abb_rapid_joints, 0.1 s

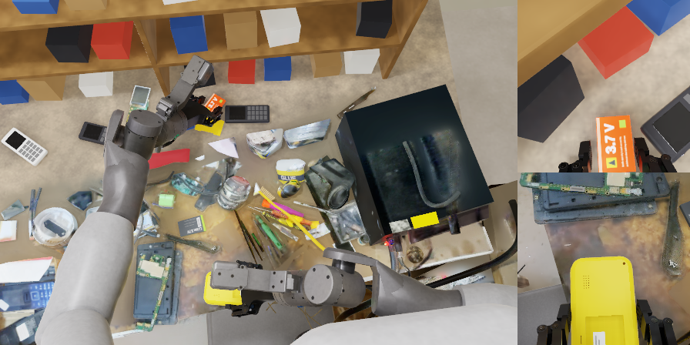R joints 15 25 -73 -107 14 48 10, 198 125 38, 12 63 -77, 98 -18 0, 60. L joints -34 21 36 -54 -17 28 -27, 598 143 18, 55 -44 -71, -63 -78 0, 39. Camera 132 83 931, 31 -3 -95, -11 -99 0
T_ROB_R: MoveAbsJ [15.1,24.7,-73.2,-107.2,13.5,47.8,10.0], vmax, fine, tool0;
T_ROB_R: g_MoveTo 60.1;
T_ROB_L: MoveAbsJ [-33.7,21.3,36.0,-54.3,-16.9,28.1,-27.4], vmax, fine, tool0;
T_ROB_L: g_MoveTo 39.3;

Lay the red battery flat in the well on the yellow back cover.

T_ROB_R: MoveAbsJ [14.9,24.6,-73.4,-107.0,13.5,47.6,9.9], vmax, fine, tool0;
T_ROB_R: g_MoveTo 51.6;
T_ROB_L: MoveAbsJ [-33.7,21.3,36.1,-54.3,-16.9,28.0,-27.4], vmax, fine, tool0;
T_ROB_L: g_MoveTo 37.7;
